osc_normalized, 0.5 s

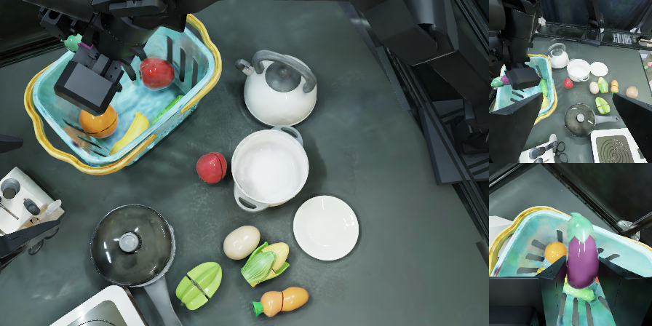R 259 40 167, 35 38 -86, 73 -69 0, 30. L 56 124 309, 12 -76 -63, -99 -16 1, 86. Camera -115 -21 707, 29 -11 -95, -36 -93 0

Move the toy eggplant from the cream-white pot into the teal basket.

[-0.015, -0.018, -0.367, -0.147, 0.072, -0.020, 0.44, 0.000, 0.000, 0.000, 0.000, 0.000, 0.000, -1.00]
